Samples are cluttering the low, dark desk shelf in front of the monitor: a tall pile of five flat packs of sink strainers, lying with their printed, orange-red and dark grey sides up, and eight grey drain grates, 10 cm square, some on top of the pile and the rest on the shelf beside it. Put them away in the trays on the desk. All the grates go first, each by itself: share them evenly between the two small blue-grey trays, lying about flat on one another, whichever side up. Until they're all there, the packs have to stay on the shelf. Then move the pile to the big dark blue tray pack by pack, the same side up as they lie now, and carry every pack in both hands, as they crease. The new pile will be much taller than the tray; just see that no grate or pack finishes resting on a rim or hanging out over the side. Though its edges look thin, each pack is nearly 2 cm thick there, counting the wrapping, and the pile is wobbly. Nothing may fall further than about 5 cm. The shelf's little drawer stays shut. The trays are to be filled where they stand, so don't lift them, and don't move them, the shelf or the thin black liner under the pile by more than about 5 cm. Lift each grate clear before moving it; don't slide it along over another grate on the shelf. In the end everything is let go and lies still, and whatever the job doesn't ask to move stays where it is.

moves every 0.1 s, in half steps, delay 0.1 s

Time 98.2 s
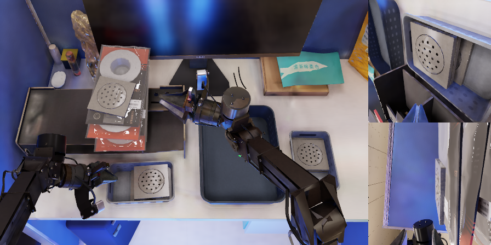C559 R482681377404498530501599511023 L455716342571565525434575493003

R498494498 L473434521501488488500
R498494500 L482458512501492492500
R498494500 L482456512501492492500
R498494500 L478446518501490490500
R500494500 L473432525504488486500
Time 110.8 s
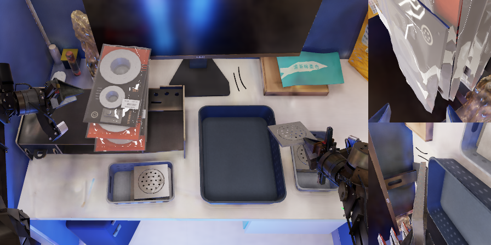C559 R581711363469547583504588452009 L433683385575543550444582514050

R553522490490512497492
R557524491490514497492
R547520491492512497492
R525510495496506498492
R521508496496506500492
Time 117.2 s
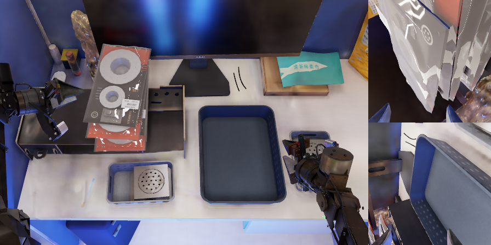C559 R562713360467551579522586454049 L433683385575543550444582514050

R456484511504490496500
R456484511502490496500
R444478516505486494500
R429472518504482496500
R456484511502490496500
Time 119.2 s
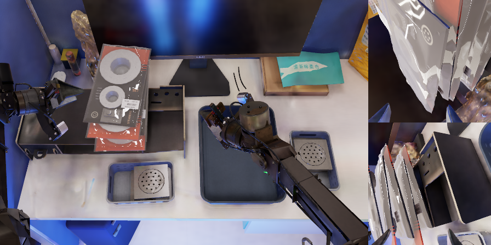C559 R509695372439548563547586480049 L433683385575543550444582514050

R455484507502486496500
R455486505503486494500
R443480509505484494500
R428474512507480495500
R453484505502486496500
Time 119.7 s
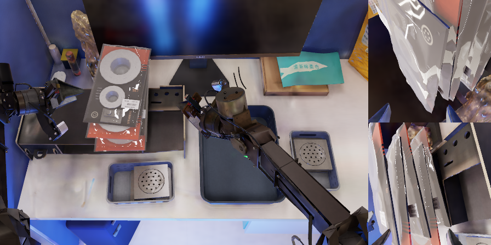C559 R494690376433548556552585489049 L433683385575543550444582514050

R455486505502486496500
R449482508503484494500
R441480507505482494500
R451484502502484496500
R474492501502490498500
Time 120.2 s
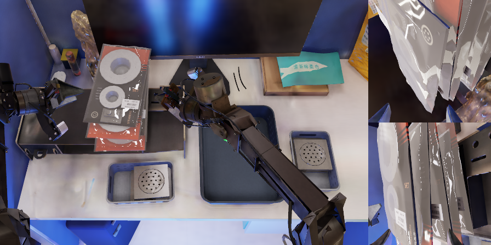C559 R483687378429549550555583497049 L433683385575543550444582514050

R480492500502492498500
R478488501502492498500
R476488499502492498500
R480492498500492498500
R482492500502492498500
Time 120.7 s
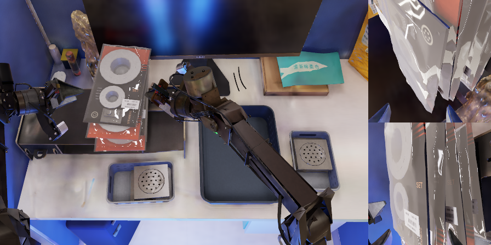C559 R478685379427549548556583500049 L433683385575543550444582514050

R484492500502494498500
R484492498502494498500
R484492498500494498500
R488494499
R494498495
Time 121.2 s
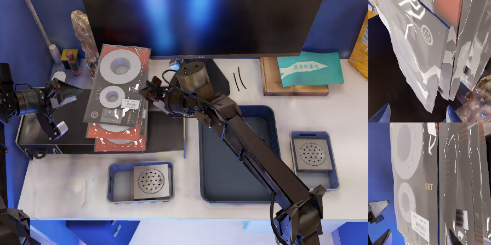C559 R475684380426550546557582502049 L433683385575543550444582514050

R496498496
R498496496
R498496496
R498496496
R498496498
R498496498
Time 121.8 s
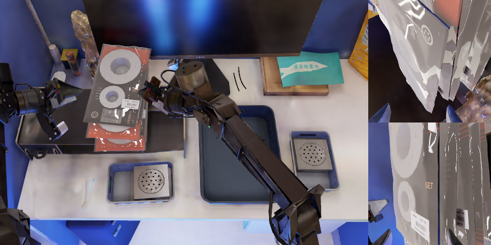C559 R474684380426550545557582502049 L433683385575543550444582514050

hold
hold
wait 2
R487510509502498500500 L515508510504498500500
R476518517 L526514519506496499500
R476520515 L524510521508496499500
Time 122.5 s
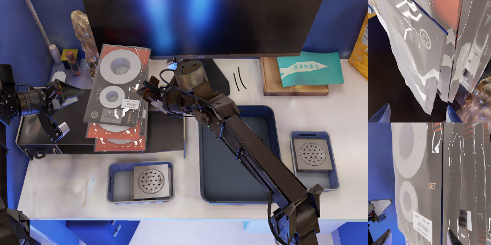C559 R472685381426550545557582504049 L436685385575542550445582514050

R482516512 L516504520506496499500
R484506512 L512504518
R486504513 L511504513
R489508509 L511504511
R491508507 L507506511
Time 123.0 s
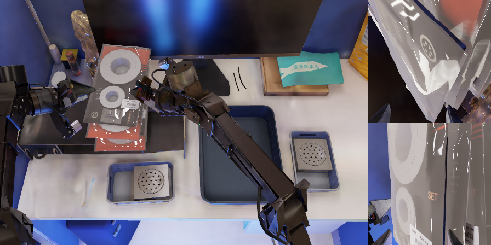C559 R468688383425549544557582505049 L440686388575540552445582515050

R493508509 L507508511
R493508509 L507510511
R495510507 L507512513
R493512507 L511514511
R489512507 L515516512
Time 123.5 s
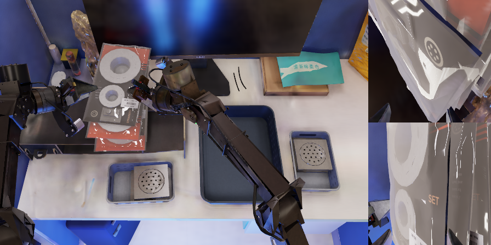C559 R467689385425549545557582505049 L441686390574540554444582515050

R490512503 L513514508
R492512499 L514514502
R492510497496498500494 L516512500496504498494
R492510497496498500494 L514512500496504498494
R494508495498498500488 L514510500496504498488
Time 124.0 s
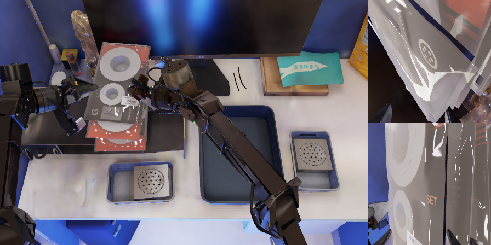C559 R466691386426550544558582504045 L442687391574541554444581515045

R496498496500498502488 L506508501498502498488
R498496498500500502488 L504504500498502498488
R498492500502500502488 L504500500500502500488
R498492500502500502488 L504496500500502500488
R500498498500500500488 L506492499502502498488
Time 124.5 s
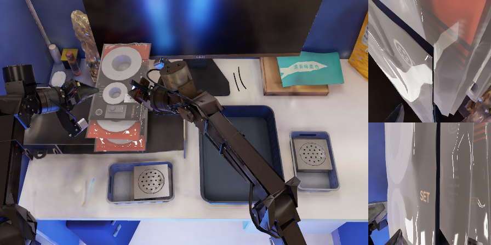C559 R466690386425549545556582505029 L441690391573543553443581512023

R500506498498500498488 L508488497504504496488
R498508498498498498488 L509488495504504496489
R498508496498498500488 L509488495502504498490
R496508498498498500504 L509490495502504498492
R496508498 L511492495500504496493
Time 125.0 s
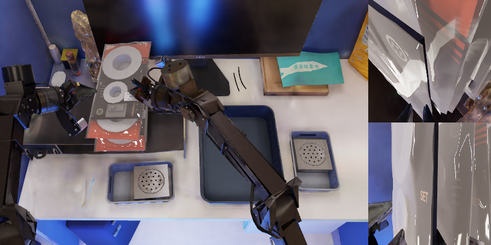C559 R466689386425549545556582504026 L441689391572543554443581513010

R496506498 L513494495500504496494
R494506497 L511494495500504496495
R494506495 L511496493
R493504495 L513496493
R492504497 L513498493498506496500
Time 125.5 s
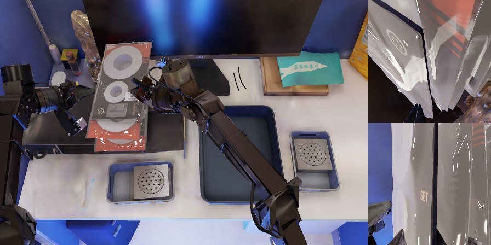C559 R467689386425549545557582504026 L440689392572542555443581513000

R493504495 L513498493498506496500
R494504495 L513498493498506496500
R494504497 L513498493498506496500
R494504497 L513498493500506496500
R494504497 L515498496500506496500
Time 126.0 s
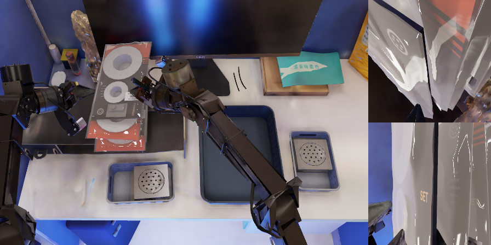C559 R467689386425549545557582504026 L440689392572542555443581513000

R494504497 L515498496500506496500
R494504497 L513498495500506498500
R494504497 L513498495500506498500
R494504497 L513498495
R494504497 L515498496498504496500
R494504497 L515498496498504496500
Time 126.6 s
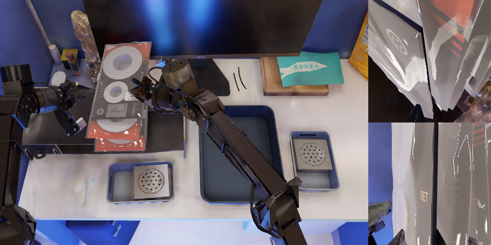C559 R467689386425549545557582504026 L440689391572542555443581513000

R494506497 L513498495500504496500
R494504497 L515498496500506496500
R494504497 L515498496500506496500
R494504497 L513498495498506496500
R494504497500498500506 L499492492500502498500
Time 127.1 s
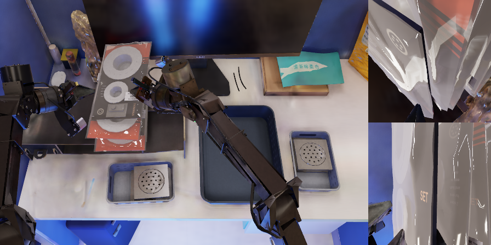C559 R467689386425549545557582504026 L440689391572542555443581513000

R494504497 L483486488500500500500
R494504497 L474486483500500500540
R498506500 L466484480502500500540
R504504504 L464494484500498502533
R511504509 L457512489493492505513
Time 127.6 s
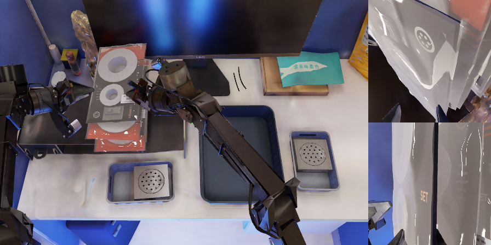C559 R464690384423548542556583506027 L440683386578537551448584518042

R511502507500506498500 L456536497489484511500
R506502505 L460548501486482515500
R506502505 L461540510490482515500
R504500502498506498500 L458536515492482515500
R500500502 L458534517494482515500
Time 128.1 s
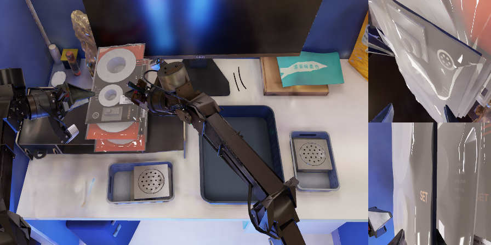C559 R463690384424548543556583506027 L441684383579537548450585515045

R494500499 L456534517494482515500
R492502499 L456534517494482515500
R490502497 L456534517494482515500
R492500497 L462530516494484515500
R496500500 L472524513495488511500
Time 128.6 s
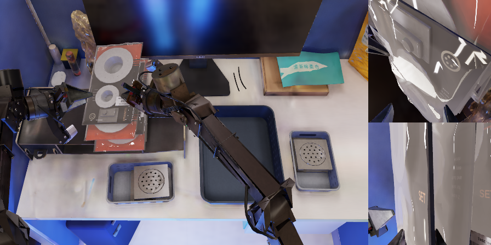C559 R460690383424549543556583506026 L438686384576540551447584513045

R496498500 L483520510497490510500
L489516507497494506500
L491512505498496504500
R506500505 L496508504
R507500505 L498506502
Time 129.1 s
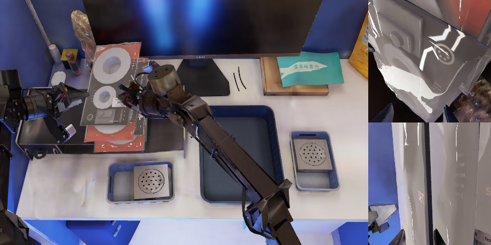C559 R459690382424549543556583506026 L435689386572544553443582509045

R507500505
R506502505 L504492496
R506502505 L504492496
R504500504 L504490498
L502488498
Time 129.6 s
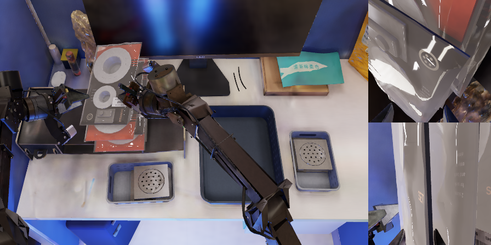C559 R459690382424549543556583505025 L435690385572545553443582508045

L502490498
L500494500
L500496500
hold
hold
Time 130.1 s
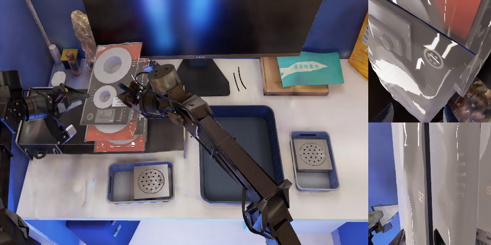C559 R459690382424549543556583505025 L435689385573544553444582509045

L500504502
L498510504502502500500
L498516504504504500500
L498524504
L501524506
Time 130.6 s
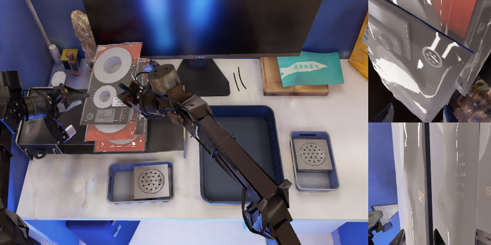C559 R459690383425549544556583505025 L435690386573543553444582512045

L507518509
L511516509
L511520509
L509522511
L509524511
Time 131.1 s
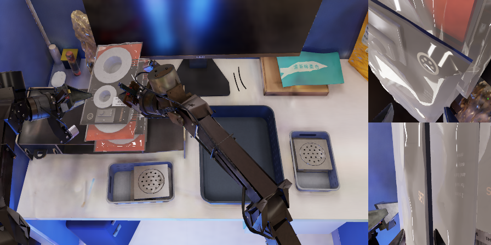C559 R459690383425549544556582505025 L437691387574542553444582513045

L511524511
L513522510
L515522510
L513520510
L509518509
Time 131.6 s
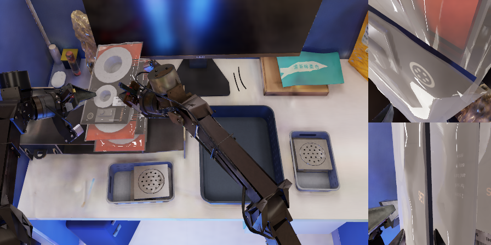C559 R459690383425549544556582504025 L439693389574542553444582513046

L505516507
L502508504
L500504504
L500500502
L500496502
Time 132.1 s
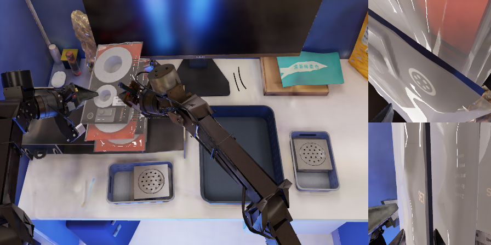C559 R459690383425549544556583505025 L440693389574543552444582512046

L500494502
L500492502
L500488500
L500486500
L500480500
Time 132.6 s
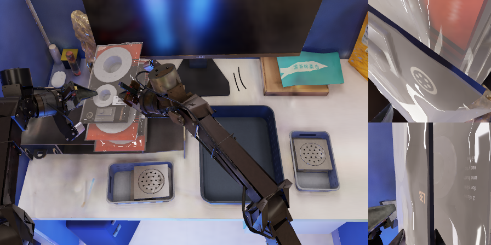C559 R459689383424548544556583505025 L439691389573545552443582509046

R502504498 L500476500
R502506498 L500472498504504498500
R504506498 L500470496506504499500
R504506498 L502474496506504497495
R504508498 L502480498508504497495
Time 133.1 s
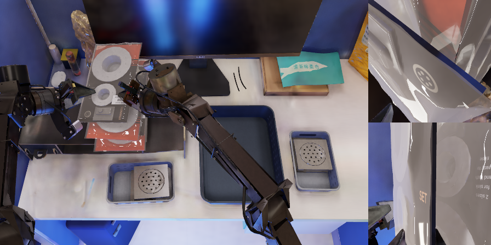C559 R459689383424548544555583505026 L439690388572546552443582508045

R504506500 L504478500508504497493
R502504502 L506476501508504497493
L506476501508504497493
R500506502 L506478501508506497493
R500508500 L506480499508506497493
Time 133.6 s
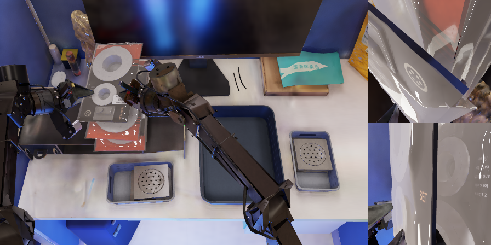C559 R460688383424548544555583505026 L438689389572546552442581508035

R500510500 L508484497506506497493
R500510500 L510488497504504496493
R500506498 L510488497502504496493
R498506498 L508490497502504496506
R498506498 L509490495
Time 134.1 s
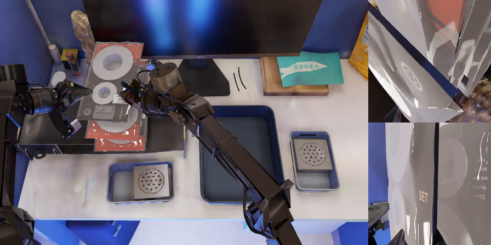C559 R460688383424548545556583505027 L438688389572545553442581510032

R498506498 L509492495
R498504498 L508494497
R498502498 L508492497
R498502498 L508492497
R496504498 L506494497
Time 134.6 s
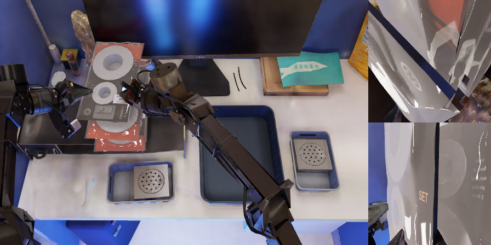C559 R460688383425548545556583505027 L438688389572544553443581510031

R496504498 L506494497
R496504498 L506494497
R496504498 L506496497
R496504498 L504496496
R496504498 L504496496
R496504498 L504496496
R496504498 L504496496
R496504498 L504498496
R496504498 L504498496
R494504497 L504498498
R494504497 L504498498
R494504497
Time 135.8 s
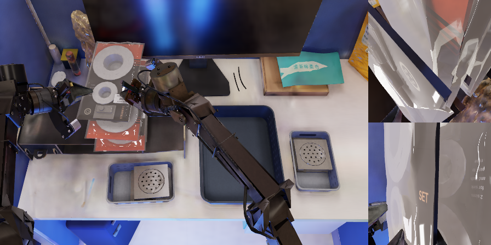C559 R461688383425548545556583504027 L438688389573544553443582511031

R494506497
R494506497
R498492496500496498500 L509488495500502500504
R503480492 L517478492
R526482481496494500500 L538478482496500500500
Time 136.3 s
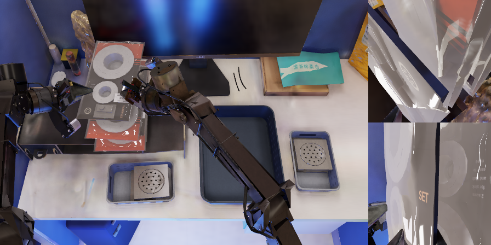C559 R462686383425549545557582505027 L439685388574543552444582512030

R547488473492494499500 L557484474492498499500
R560490469492494499500 L570486472492496501500
R560492471494494501500 L571490476494494503500
R541500479496494502500 L552496484496494504504
R541500481496494502500 L552496486498494504500
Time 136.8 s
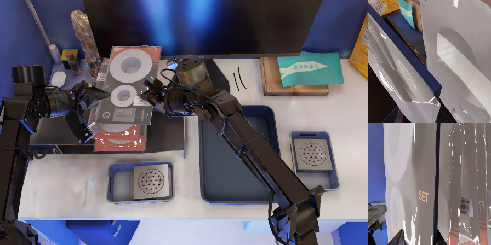C559 R478682376424552538557582500027 L455682380574546549445584504029

R549498475496494500500 L558496483496494504500
R543496479 L554492488498494504500
R543494479498494500500 L554492488498494504500
R549498475496494500500 L558494485498494504500
R543498479496494500500 L553494490500494504500
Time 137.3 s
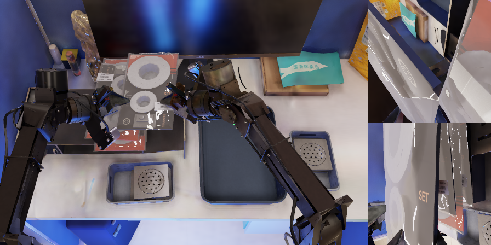C559 R491681371423555533557582496028 L468681375573549547445584497029

R543494479496496500500 L553492490502492504500
R549494475496494500500 L560492489500492504500
R543494479 L553490494502492504500
R544496481498496500500 L553492494502492504500
R549498479498494500500 L557494493502492504500
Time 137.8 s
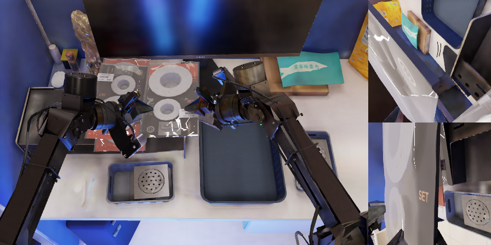C559 R506680365423557528557582492028 L483680368572553544445583490028

R538500482 L549496498504492502500
R537516490498494500500 L546512503502490502500
R543530495498494500500 L553526510502490502500
R530522499 L540518517506490503500
R528528505502496498500 L536524522508490503500
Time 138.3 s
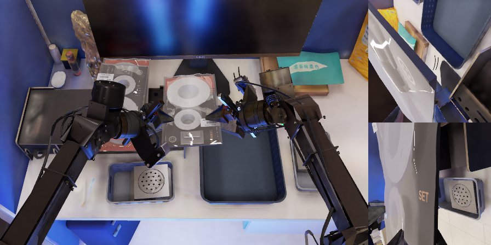C559 R516684361421558520556582487028 L493684363571557541444581483028

R533542510502496496500 L543540527506490503500
R527538509 L539536529506490503500
R529542511502496496500 L539540531506488503500
R533546514502496496500 L543546531506488503500
R529538511502496496500 L537538532508488503500
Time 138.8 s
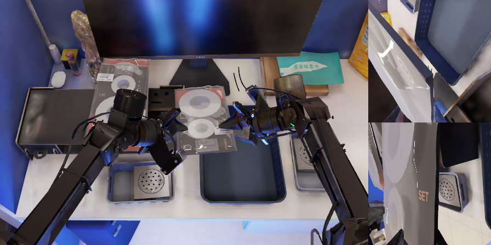C559 R525694360420559514556581483028 L502694362570560538445580476028

R529540511503496494500 L539540531508488503500
R535544514504494496500 L545544531508486503500
R529540513504496496500 L539540533510488503500
R531540514505496494500 L539542533508488503504
R534542516507494495500 L542544533508486503500
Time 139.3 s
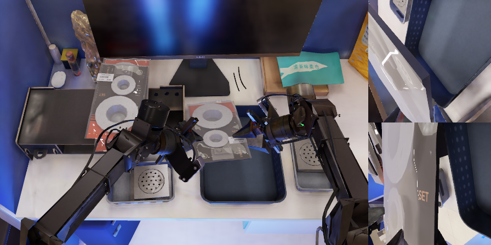C559 R534705360420560508557579477028 L511704360569563535445578470028

R528538515507494495500 L536538534510486503500
R530540516506494497500 L536540534510486503500
R536544518506492497500 L542546535508484503500
R530538518507494495500 L536540536510486503500
R526532517509494495500 L532534536512486503500
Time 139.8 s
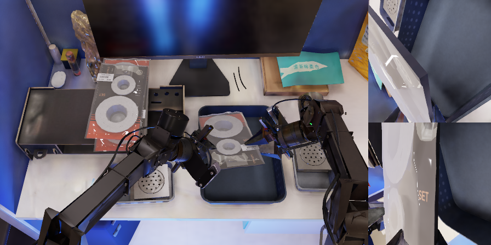C559 R544717359420560500557577472028 L521716359569566531446575462027

R524526521511494495500 L530530540514486504500
R524530519511494495500 L530532538512484503500
R518524518511494495500 L524528539514484504500
R506510521515494496500 L511514542515486506500
R503508523515494496500 L507512541517486506500
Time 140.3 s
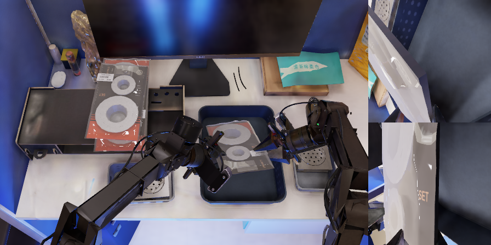C559 R550723359420560497558576470028 L527722358569567529446573458027

R504508521514494498500 L507512541515486506500
R504512519514496498500 L510516539515486506500
R504510519515496496500 L508516539516486504500
R501508522515494496500 L505514541518486504500
R503510523515494496500 L507514543518486504500
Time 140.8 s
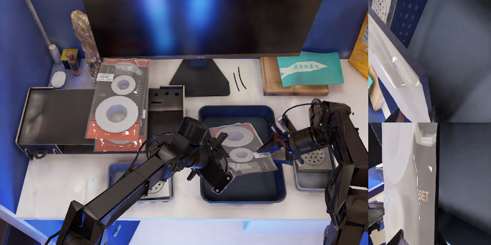C559 R553725359420560495558575469028 L529724358568567528447573457027

R504510521514496498500 L507514543517486506500
R500504520515496496500 L503508543517486506500
R494500521515496496500 L499504542519486506500
R492498521515496496500 L495504542519486506500
R492498521514496498500 L495504542519486506500
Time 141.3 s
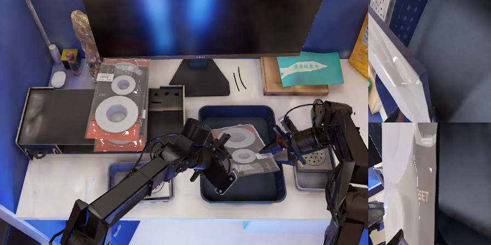C559 R554727359420560495558575469028 L531726358568567528447572456027

R492498521514496498500 L495504542519486506500
R492498521515496496500 L495504542519486506500
R490498519515496496500 L493502540517486506500
R490498519514496498500 L493502540517486506500
R490498519514496498500 L493502540517486506500
R490496519514496498500 L493502540517486506500
R490496519514496498500 L493502540518486504500
R490496519514496498500 L493500540518486504500
R490496519514496498500 L493502540517486506500
